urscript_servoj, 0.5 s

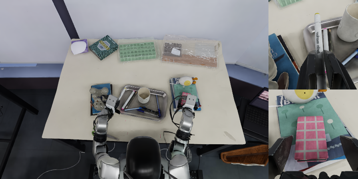R joints -40 -9 -27 -8 -3 72 2, 393 -269 83, 80 -25 -54, -29 -96 0, 74. L joints -35 29 5 -17 -11 68 -31, 381 146 103, 78 -38 -50, -45 -89 -1, 12. Camera -29 23 1052, 45 3 -89, 2 -100 -2
servoj([-0.7016, -0.1593, -0.4657, -0.1321, -0.0584, 1.2559, 0.0396]) # right
rq_move(22) # right
servoj([-0.6042, 0.4993, 0.0906, -0.2900, -0.1866, 1.1907, -0.5373]) # left
rq_move(218) # left

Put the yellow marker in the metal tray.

servoj([-0.6989, -0.1531, -0.4463, -0.1301, -0.0599, 1.2469, 0.0412]) # right
rq_move(21) # right
servoj([-0.7487, 0.3291, -0.0543, 0.0333, -0.1398, 1.0725, -0.4688]) # left
rq_move(232) # left
